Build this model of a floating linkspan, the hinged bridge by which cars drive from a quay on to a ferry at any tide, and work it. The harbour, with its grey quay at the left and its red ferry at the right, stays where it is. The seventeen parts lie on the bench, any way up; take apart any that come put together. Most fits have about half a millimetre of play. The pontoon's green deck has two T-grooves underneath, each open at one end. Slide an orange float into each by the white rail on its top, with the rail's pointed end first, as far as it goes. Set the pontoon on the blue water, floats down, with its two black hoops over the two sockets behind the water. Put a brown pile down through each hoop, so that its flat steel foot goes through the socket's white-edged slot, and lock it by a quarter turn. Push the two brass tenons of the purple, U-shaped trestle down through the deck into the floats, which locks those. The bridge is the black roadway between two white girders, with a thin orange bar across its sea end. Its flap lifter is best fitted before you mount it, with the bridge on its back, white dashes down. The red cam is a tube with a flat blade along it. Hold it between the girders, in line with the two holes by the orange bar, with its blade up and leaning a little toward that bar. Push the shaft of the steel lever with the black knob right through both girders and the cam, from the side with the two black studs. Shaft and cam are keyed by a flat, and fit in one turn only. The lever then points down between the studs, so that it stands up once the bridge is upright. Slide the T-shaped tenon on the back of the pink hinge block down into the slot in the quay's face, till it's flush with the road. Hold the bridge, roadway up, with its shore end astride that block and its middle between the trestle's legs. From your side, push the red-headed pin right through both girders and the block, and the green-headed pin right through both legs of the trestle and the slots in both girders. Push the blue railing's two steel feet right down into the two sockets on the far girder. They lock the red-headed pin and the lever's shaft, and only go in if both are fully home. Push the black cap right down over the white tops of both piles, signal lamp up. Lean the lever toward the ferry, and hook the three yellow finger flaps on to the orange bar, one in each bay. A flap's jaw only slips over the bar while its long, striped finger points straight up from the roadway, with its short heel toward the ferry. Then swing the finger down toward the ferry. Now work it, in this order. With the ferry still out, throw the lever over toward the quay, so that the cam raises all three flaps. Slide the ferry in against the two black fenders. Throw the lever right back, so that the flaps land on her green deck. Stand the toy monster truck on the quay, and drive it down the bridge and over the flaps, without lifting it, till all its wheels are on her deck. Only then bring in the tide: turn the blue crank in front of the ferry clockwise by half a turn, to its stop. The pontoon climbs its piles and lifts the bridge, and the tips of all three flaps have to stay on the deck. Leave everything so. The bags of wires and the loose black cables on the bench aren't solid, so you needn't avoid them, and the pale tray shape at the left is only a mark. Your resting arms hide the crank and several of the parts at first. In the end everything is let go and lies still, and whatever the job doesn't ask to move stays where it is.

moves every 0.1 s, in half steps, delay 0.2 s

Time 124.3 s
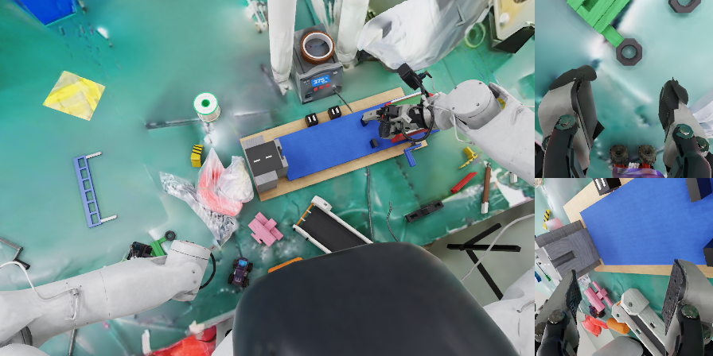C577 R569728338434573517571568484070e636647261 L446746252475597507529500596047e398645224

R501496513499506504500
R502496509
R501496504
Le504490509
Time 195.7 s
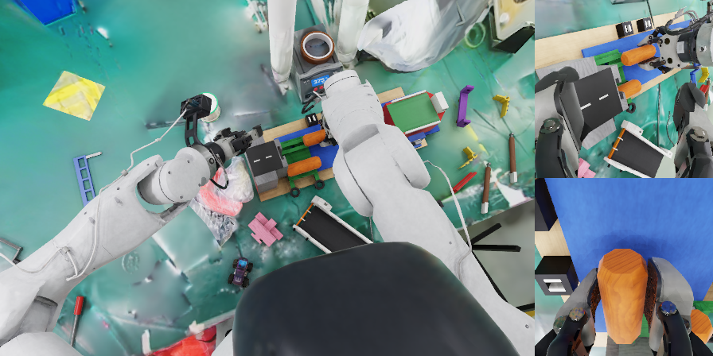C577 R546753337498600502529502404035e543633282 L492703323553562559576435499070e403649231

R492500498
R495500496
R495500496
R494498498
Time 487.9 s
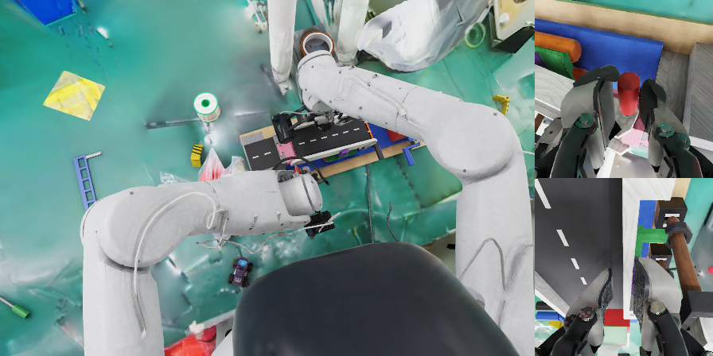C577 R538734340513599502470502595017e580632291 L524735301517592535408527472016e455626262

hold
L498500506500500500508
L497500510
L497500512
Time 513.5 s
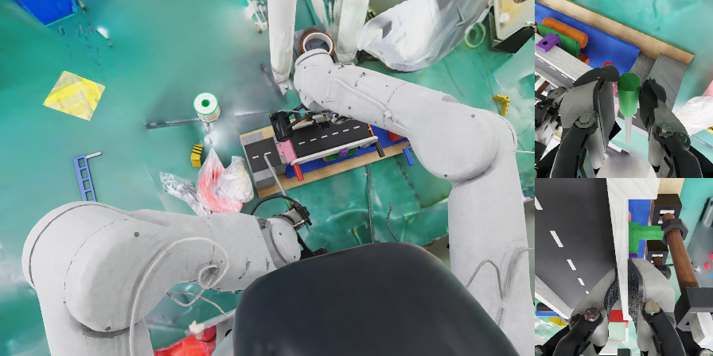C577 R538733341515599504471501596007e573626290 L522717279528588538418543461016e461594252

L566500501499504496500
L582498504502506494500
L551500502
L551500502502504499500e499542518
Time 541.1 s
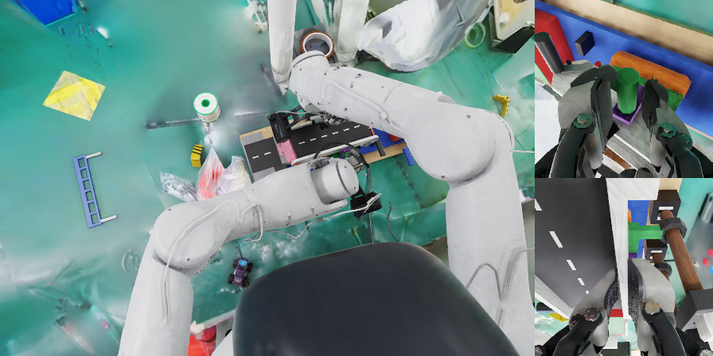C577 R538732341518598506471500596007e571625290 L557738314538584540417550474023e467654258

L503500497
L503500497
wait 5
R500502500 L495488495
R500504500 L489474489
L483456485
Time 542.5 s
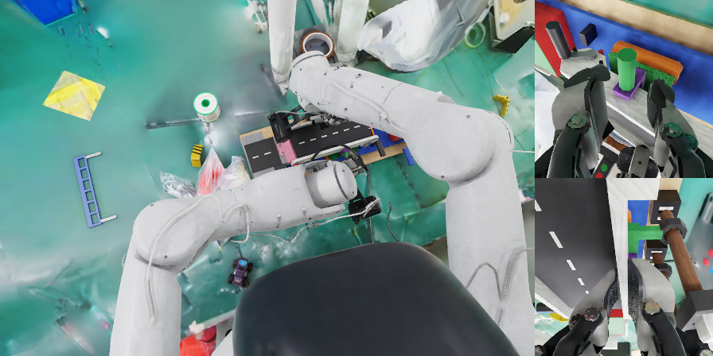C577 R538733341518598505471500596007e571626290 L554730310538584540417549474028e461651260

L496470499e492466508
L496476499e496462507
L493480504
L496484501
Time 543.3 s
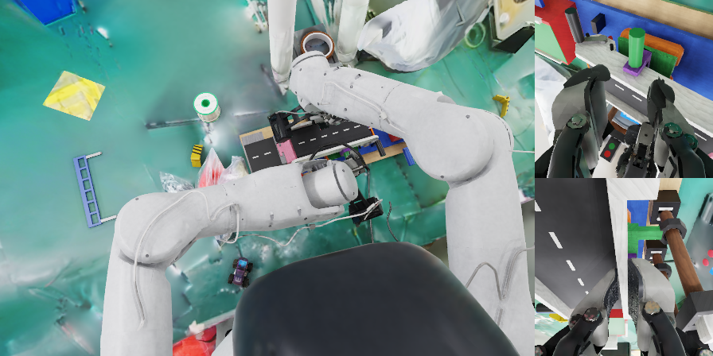C577 R538733341518598506471500596007e571626290 L553722308538584539417550475028e458643261

L496492505
hold
hold
hold
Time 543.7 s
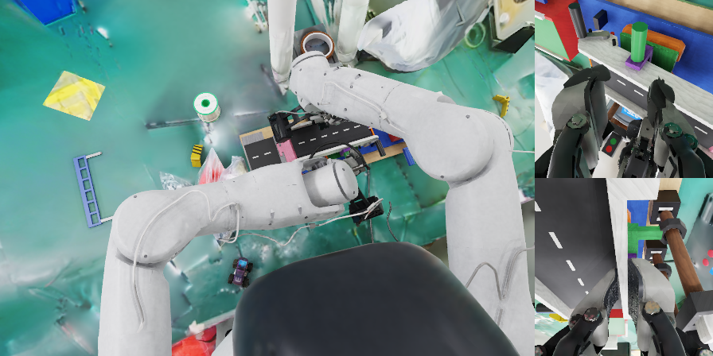C577 R538733341518598506471500596007e571626290 L552721308538584540417550474028e458640262

R500500500498500499514
R500500500498500499514
R500500500500500500511
hold
hold
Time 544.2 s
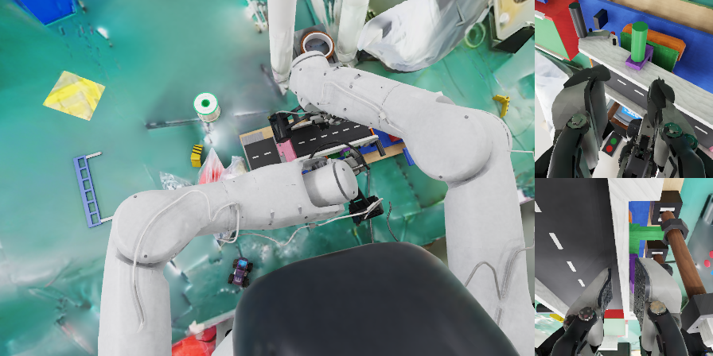C577 R538733341518598505471500596019e571626290 L552721308538584540417550474028e457640262

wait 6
R498490499 L473504484499490498500
R496480499 L448508469495478495500
R496476499 L440512461493476494500
R493456496 L444510462492472492500
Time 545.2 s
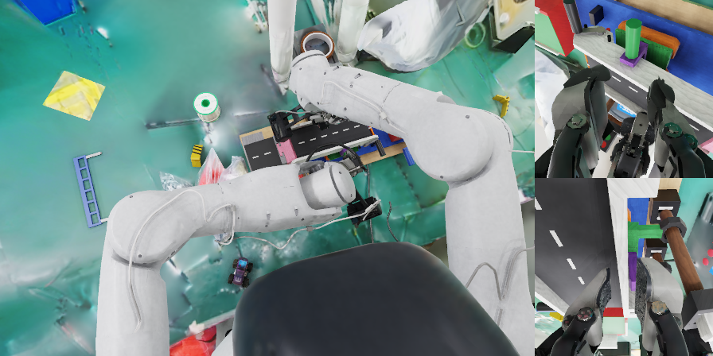C577 R538731341518598505471500596019e571624289 L547721306536583542420550467028e453642261

R489436495 L442510463490464491500
R487424501 L442508468492464492505e453526483
R492424500 L448508469492468492505e457522482
R494442500e518474495 L463506477495478495500
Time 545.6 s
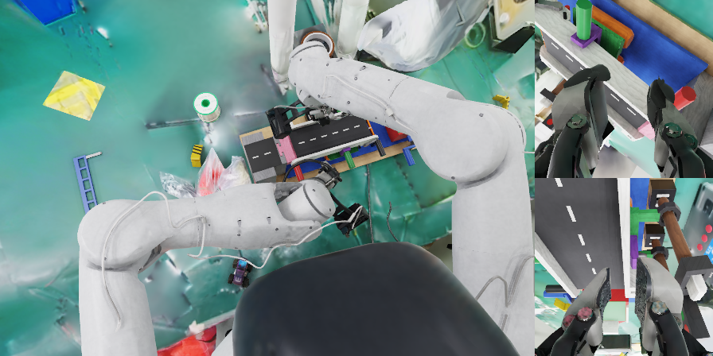C577 R536720341518598505471501596019e572619288 L535723299530584545433552447030e442648258

R496472501e515494500 L460506479493476494500
R497496497 L449506474492466492500
R499504496 L435510472492466492500
R499504498 L434510469494470492500
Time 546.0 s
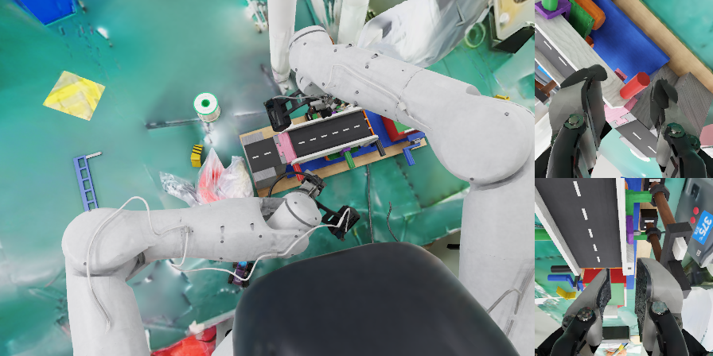C577 R536713341518598506471500596019e574615287 L525725295523585547449552432033e435651255

R499502498 L442508476495476495500
L444508476493476494506e455524467
L436510476493474494505e450522462
L436510476493474494500
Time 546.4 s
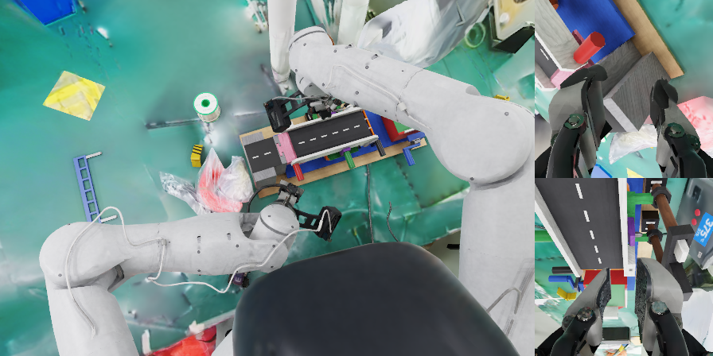C577 R536713341518598505471500596019e574615287 L513727290518586548465551422035e425655249

L437510479493472494500
L432510482494466492500
L454506487495476495500
L456506486493476494500
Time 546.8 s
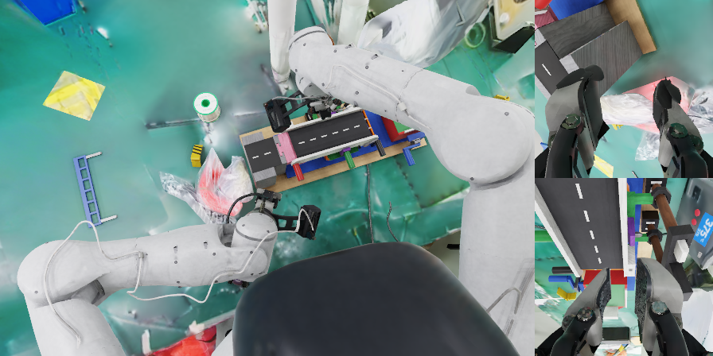C577 R536713341518598505471500596019e574615287 L499729286512587547485549414037e417657242

L446506485494468492500
L431510485491462494505
L433510486492462492505
L430508489494464492505
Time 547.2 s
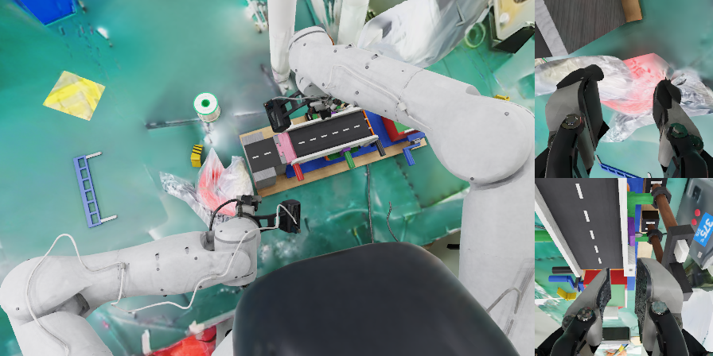C577 R536713341518598505471500596019e574615287 L490730284507589545503545411038e411658236

L427510488491466494500e463484461
L444506491495474495500e472482474
L443506497497478497500
L436510493495476495500
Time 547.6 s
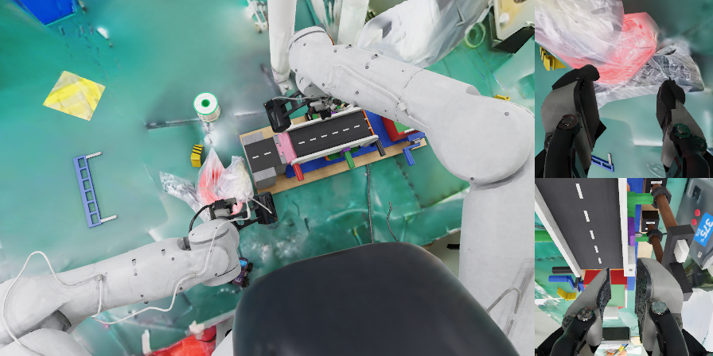C577 R536713341518598505471500596019e574615287 L475732281500591541530539413043e403657228

L429510495495474495500
L429508495493472494500
L426508496493468494500
Re508508502 L440506500497474497500
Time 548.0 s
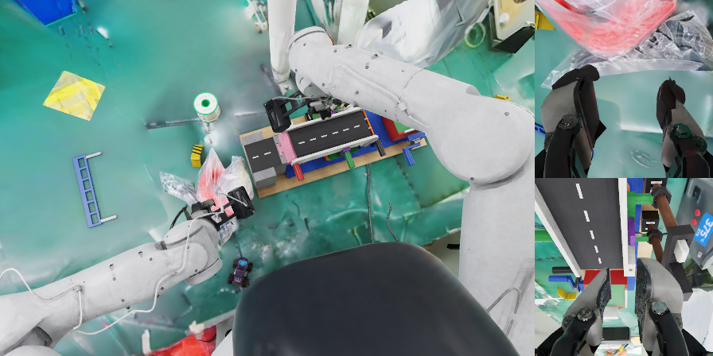C577 R536713341518598505471500596019e574615287 L465734280498593538543535417043e399654221

Re510508503 L442508499495472496505
L438508500494466492505
L424508504493460494500
L424510504491460494500
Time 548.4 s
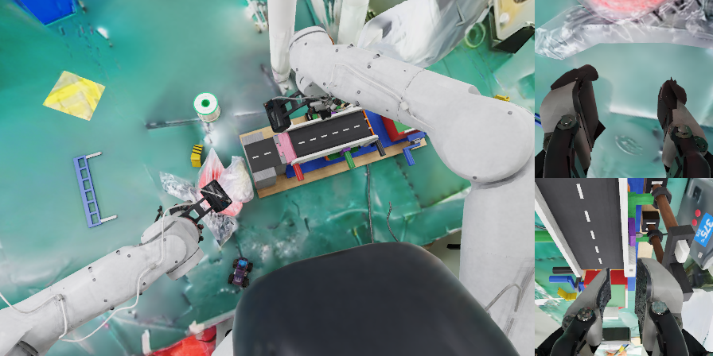C577 R535713341518598505471500596019e575616288 L453736279495594533561529426046e395652215

L424510506493462494500
L419508507493464494500
L445504504497476495500
L444506507497478497500
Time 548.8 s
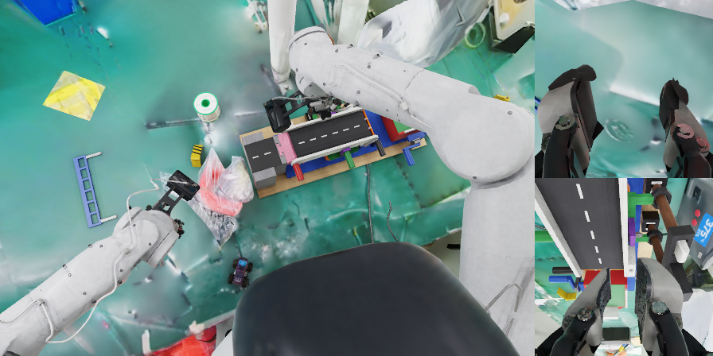C577 R535713341518598505470500596019e575616288 L436738279492597524582520447048e393650209

L436510505495476495500
L423508510495474496500
L423508510495474496500
L424508512495472496500e499510487
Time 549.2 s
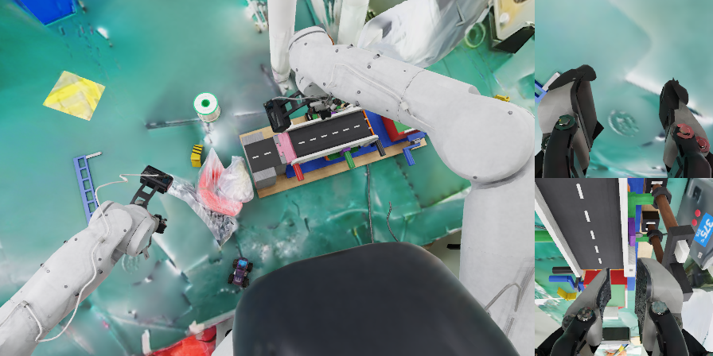C577 R535713341518598505470500596019e575616288 L424740280491598519590516460048e392649206

L426508511495472496500e501512490
L431510510493468494500
L428510512494464492500
L452504510497478497500
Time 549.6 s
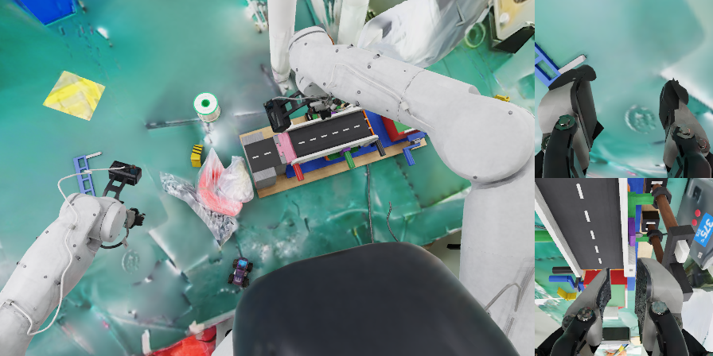C577 R535713341518598505470500596019e575616288 L410742282492599513597511479048e392650205

L449504511497478497500
L442508515494468492500
L449504511495476496500
L451502513497478497500
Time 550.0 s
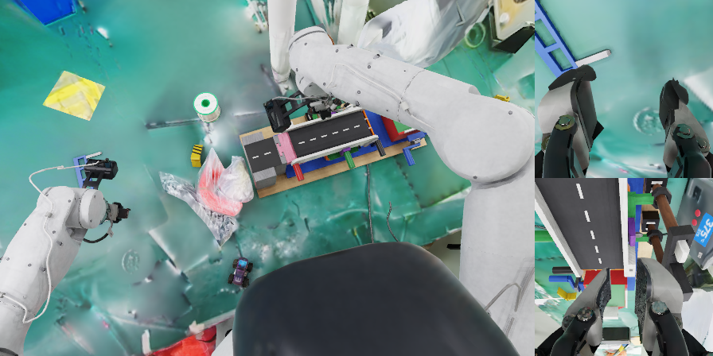C577 R535713341518598505470500596019e575616288 L399744284494600508600506499048e392651207

L448506515495472495500
L449504513497476497500
L459502512497484497500
L463502513497486497500
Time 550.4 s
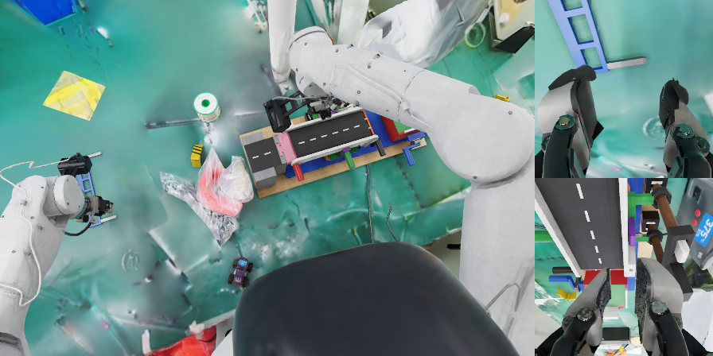C577 R535713341518598505470500596019e575616288 L391745286496600504599504513048e394652210

L461502512499486498500
L470502510499490498500
L475502508499492498500
L481500507501494498500
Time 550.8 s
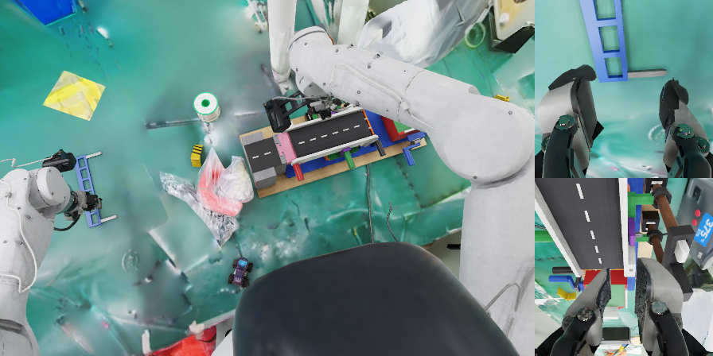C577 R535713341518598505470500596019e575616288 L383746288498600501597502523048e395654214

L484500506500496500500
Re508508502 L488500505500496500500
Re508508502 L488500505499496498500
L486500505499496498500
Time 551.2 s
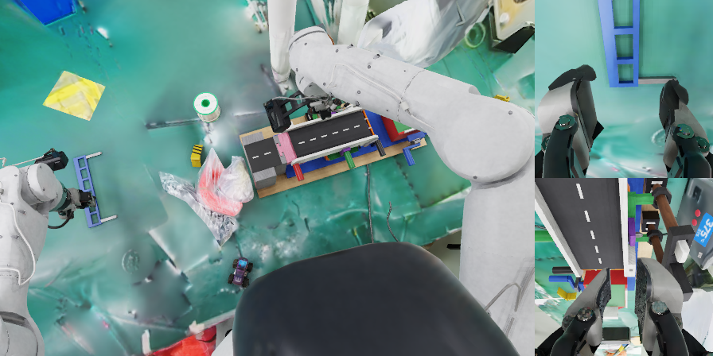C577 R536713341518598506470500595019e575616288 L380746289498600501596502527048e397654217

L486498505500496500500
L493498502
hold
hold
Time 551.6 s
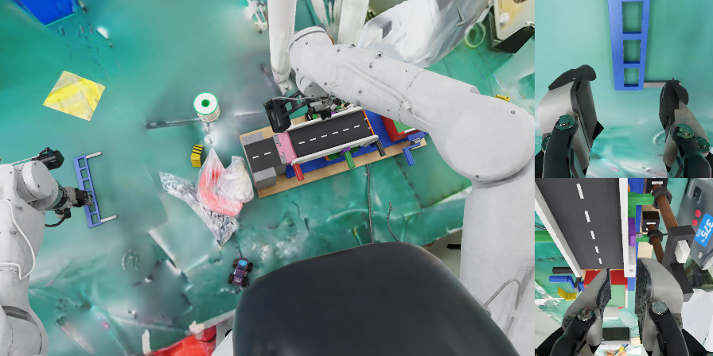C577 R536713341518598505470500596019e576617288 L378746289499600500596501529048e397655218

hold
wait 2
L500518500
L500536500
L502548499
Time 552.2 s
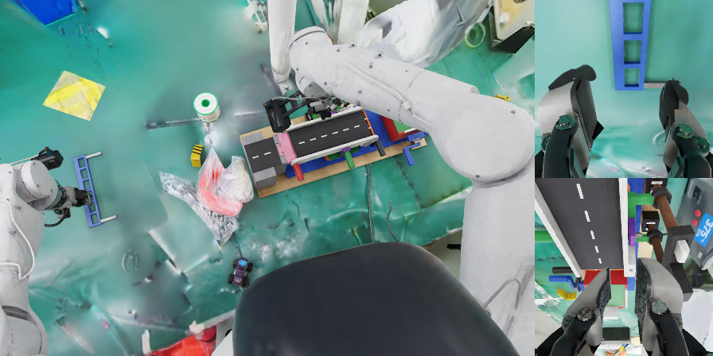C577 R535713341518598505470500596019e576617288 L378747290499600501596501529048e398656219

L501550496
L500548494
L500546494
L499536496
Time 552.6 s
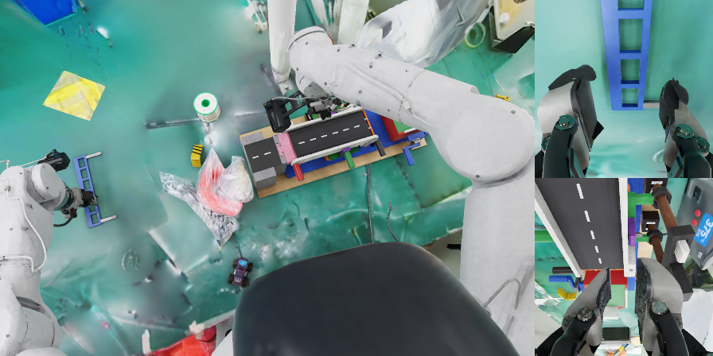C577 R535713341518598505470500596019e576617288 L378756290499600501596501529048e401659222

L499526496
L499514496
L499506496
L499502498498500501460
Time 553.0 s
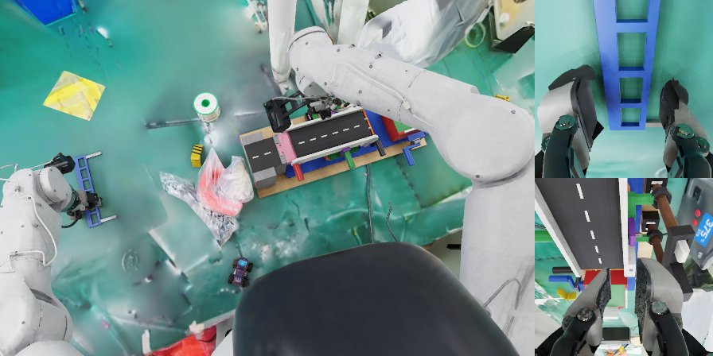C577 R535713341518598505470500596019e576617288 L378761290499600501596501529048e404662224

L499502498498500501460
L501502498500500500465
L501502498500500500467
L500502500500500500467
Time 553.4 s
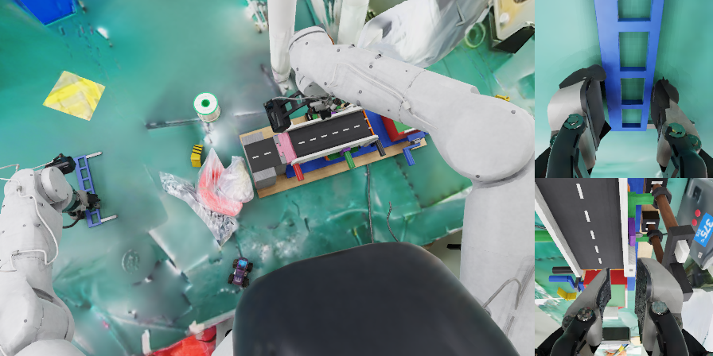C577 R535713341518598505470500596019e576617288 L378761290499600500596501529034e404662224

L500502500500500500467
L501484498
L501466498
L498454501
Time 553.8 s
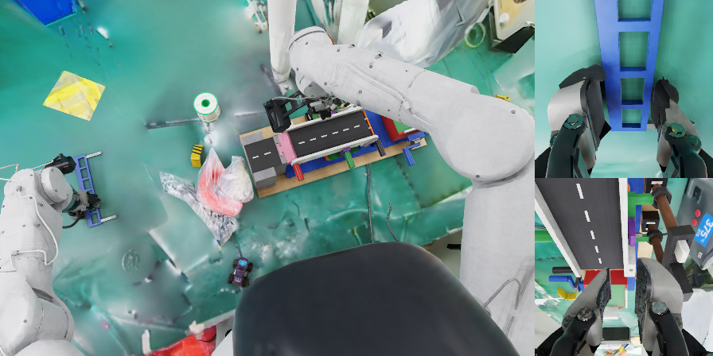C577 R535713341518598505470500596019e576617288 L379761290499600500596501529034e403661223

L498452506
L500470506
L501488504
L501496502
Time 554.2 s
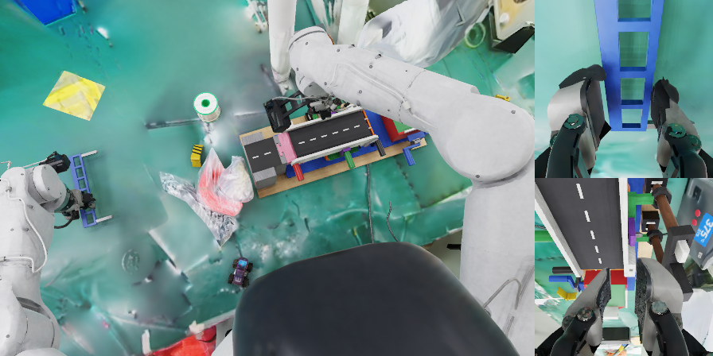C577 R535713341518598505470500596019e576617288 L378754289499600499596502529034e400658221

hold
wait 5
L527488507506514502490
L555476513510528501490
L547484509508522500490
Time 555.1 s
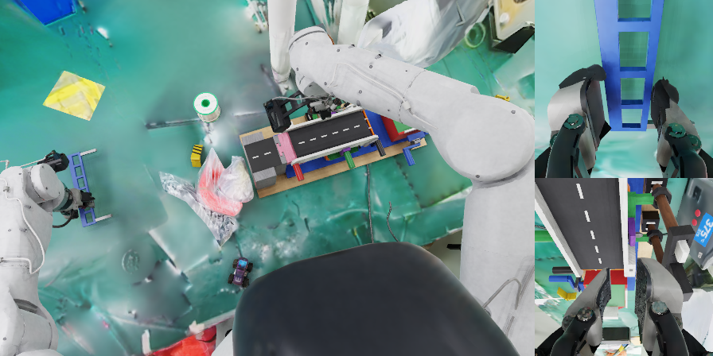C577 R535713341518598505470500596019e576617288 L379752290499600501596501528034e399657220

L538488504508524500490
L539486502512530501490
L550482505515536500490
L550484505515536500490
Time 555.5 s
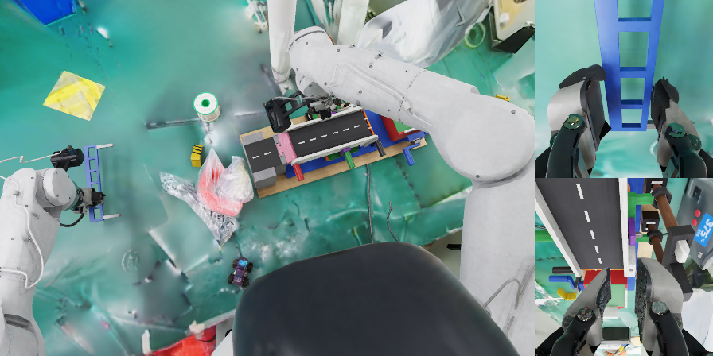C577 R535713341518598505470500596019e576617288 L388748292499600509599500511034e396655215

L552482506514536502490
L554480507512538501490
R491492487500488508500 L562478507513536499490
R484484477500474516500 L566474510515534500490
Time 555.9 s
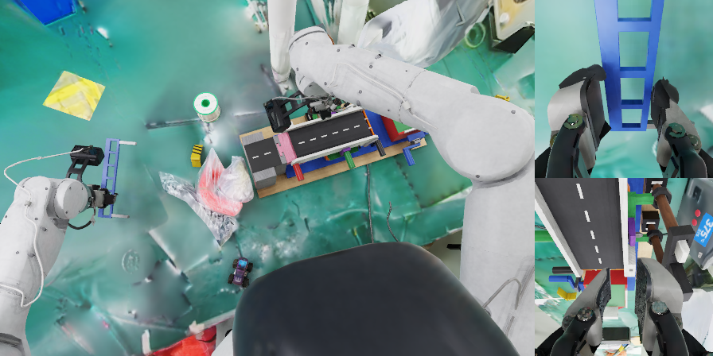C577 R535713341518598505470500596019e577617288 L398744294502598519599501485034e393652209

R487486480498478514500 L546484506508522500490
R486486482500478515500 L546484506508524500490e499506489
R483486479501470519500 L556478509512532501490e499506487
R481480472499466520500 L564476509515536498490
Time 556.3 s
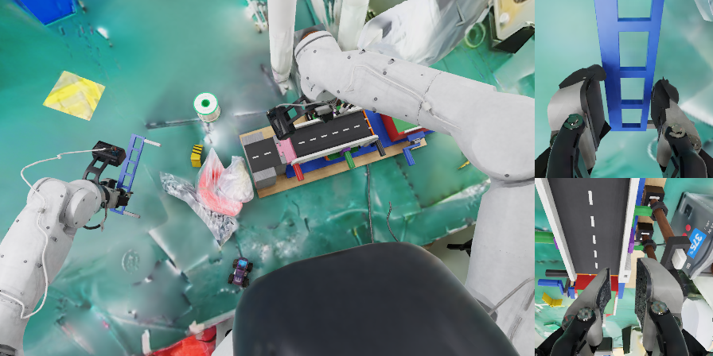C577 R533711337507599508455496589019e585615287 L409739297506596527593504463034e392651206

R479478469499466520500 L554480508515536500490
R476476466500466523500 L548482507514536502490
R475476464500466523500 L552480506515536500490
R477482465498466522500e537492485 L554478507515534500490
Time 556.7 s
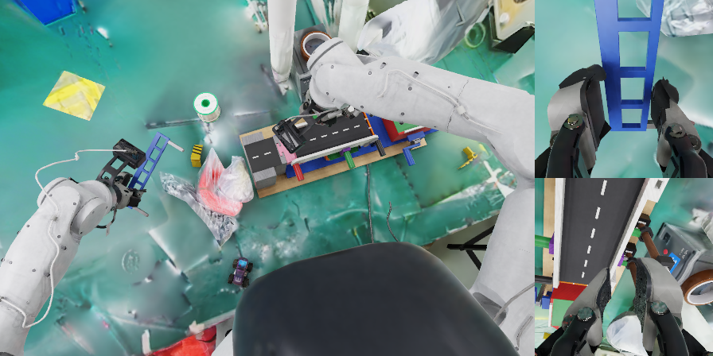C577 R529707332491599509436487576019e596616285 L421734299514593535580510441034e392651205

R481484470499466520500e529486485 L556478507515534500490
R490482476502468517500 L566476510513536499490
R488482476499468518500 L568474510512534501490
R489488480498480514500 L550482507508522500490
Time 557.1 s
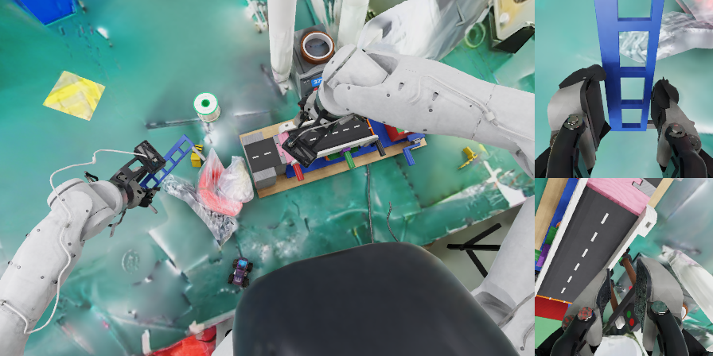C577 R525703326475597505422477558019e603616283 L432729301523589540564517425034e392650205

R487488478499480512505e505478491 L546484504509524498490e503512503
R478482467500470516505e503468488 L552480508513532499490e505514504
R484478469502466517500 L560476508515536500490
R485482471501466519500 L556480507515536500490
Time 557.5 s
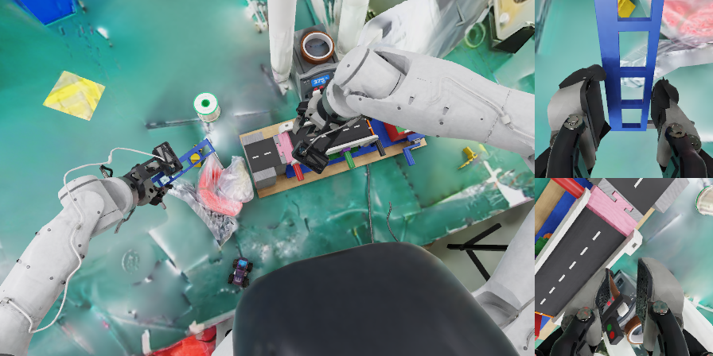C577 R521700321463593498415467542024e608616281 L442724303531586541548524415034e392651206

R488484476499466520500 L552480508515536500490
R488486476499466520500e499488496 L552480508515534500490
R486482475501468519500e499490498 L558476510515534500490
R485480471502468517500 L564474509515536500490
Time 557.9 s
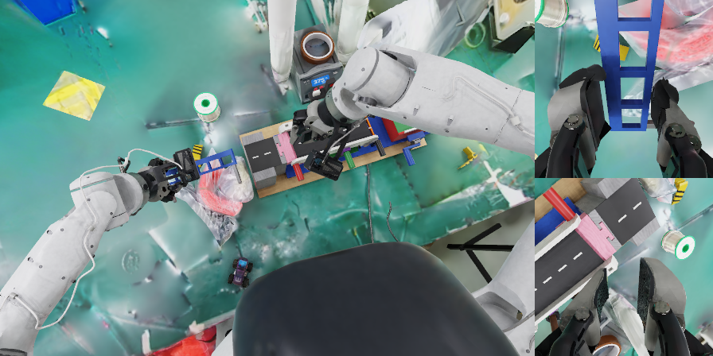C577 R517696316452587488413455522024e609615280 L451721304540582541528532409034e393653208

R481478470501468519500 L570472511515536500490
R484482475499468518500 L569472513513534499490
R491490487499480510500 L545482508508520500490
R491490489501480511500 L538486506508522500490
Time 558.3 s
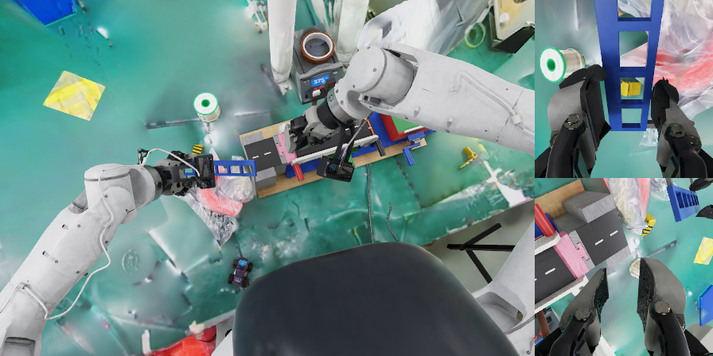C577 R514692309444579474419442499024e609614280 L466714306551577538502543410034e395654214

R487484480501470519500 L546484506512530501490
R484484475499466520500 L554480507513536499490e512480541
R481484472499468518500 L550480507515536500490e510472540
R486490482501482511500 L543482510514534502490
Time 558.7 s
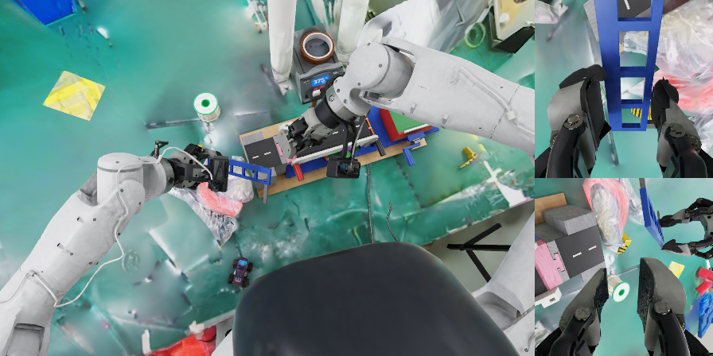C577 R512689306441573465426434485024e607616281 L474711308557574534487549414034e397654219

R497498495 L543484508512530501490
R500500500 L530490504508520502490
L522492504506514502490e508476525
L522494504504512501490e508472525
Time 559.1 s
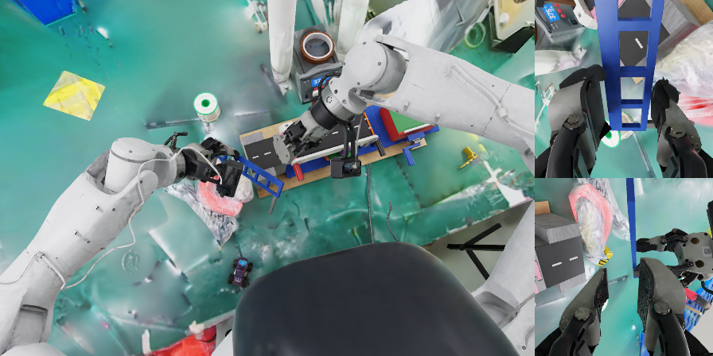C577 R510687303441570459433429478024e606617282 L483707309564572527467558425034e400650226

L520494503504512501490
L518496503504510501490
L514498504502506501490
L512498501502506501490
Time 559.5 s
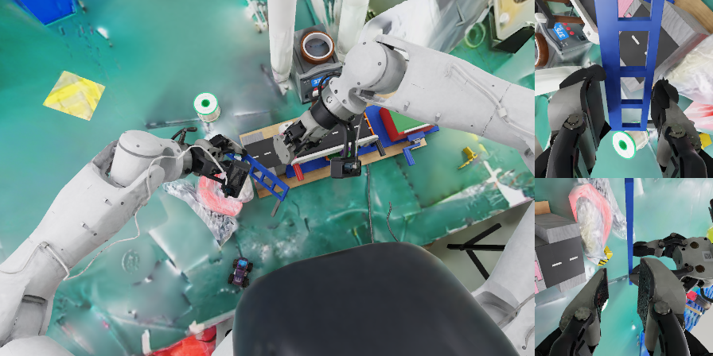C577 R510687303441570459433429478024e606617282 L487705310566571524462560430034e401647230

L510498501502506501490e505476514
L512498501502506501490e506472516
L510498503501506502490
L506500500
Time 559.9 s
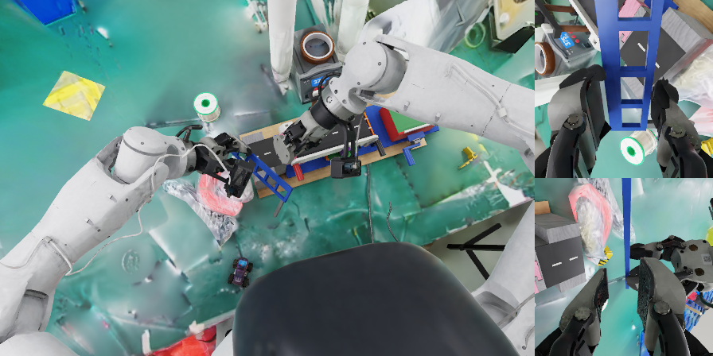C577 R510687303441569459433429477024e606617282 L490704310567570523460561432034e402645232

L502502501
hold
hold
hold
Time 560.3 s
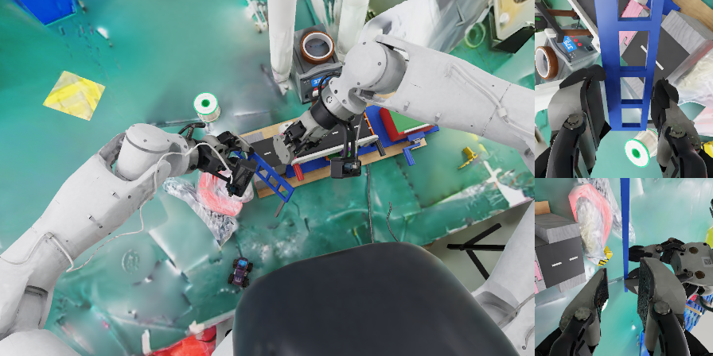C577 R510687303441570459433429477024e605617282 L491704311567571522458561433034e403643233

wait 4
R490512491501498496500
R478522482502498494500
R483518485
R485518486
R485518488
R487516486
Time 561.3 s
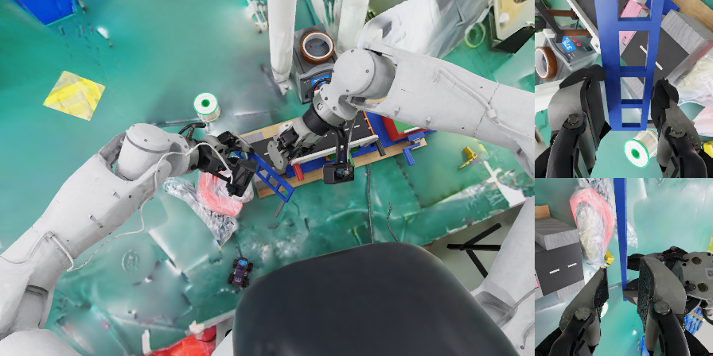C577 R506691301443571460431431476024e603617283 L491704311567571522458561433034e403643233

R491512489
R490512491
R491512489
R492512492
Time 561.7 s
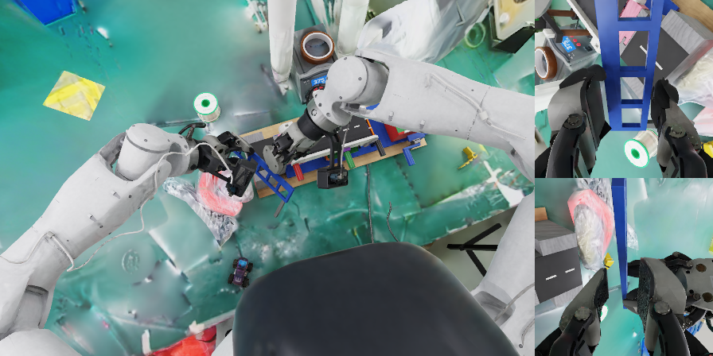C577 R504694299443571459431431476024e602618284 L491704311567571522458561433034e403643233

R492512492
R492512492
R492510492
R495504495
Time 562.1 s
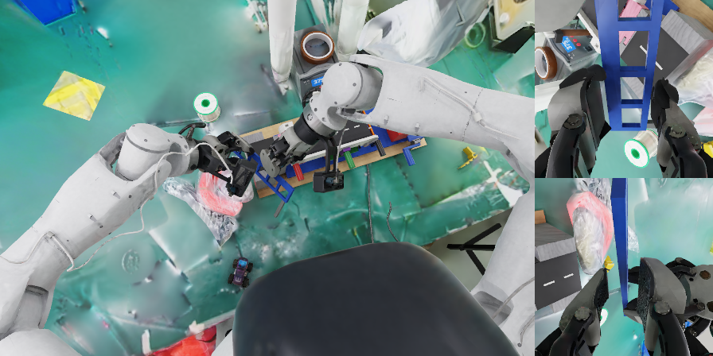C577 R503696298443571459431431476024e601619285 L491704311567571522458561433034e403643233

hold
R499500498501500498476
R501500498501500498476
R500500500500500500488
